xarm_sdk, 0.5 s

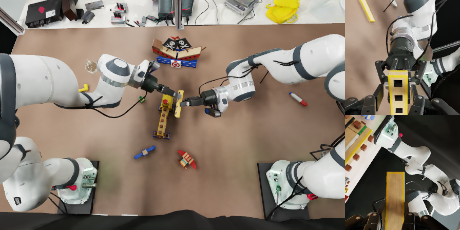R 313 -9 201, -29 94 16, -48 -29 83, 31. L 345 14 226, -22 -87 -45, -50 -30 81, 49. Camera 10 0 946, 31 4 -95, 1 -100 -4
right.set_servo_cartesian([313.2, -8.9, 200.8, 79.1, 32.7, -168.7])
right.set_gripper_position(301)
left.set_servo_cartesian([345.0, 14.0, 226.0, 119.1, -21.7, -25.6])
left.set_gripper_position(474)

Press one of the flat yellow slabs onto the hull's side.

right.set_servo_cartesian([313.9, -8.1, 200.9, 78.7, 33.0, -168.8])
right.set_gripper_position(0)
left.set_servo_cartesian([350.1, 38.9, 238.8, 119.0, -21.7, -25.7])
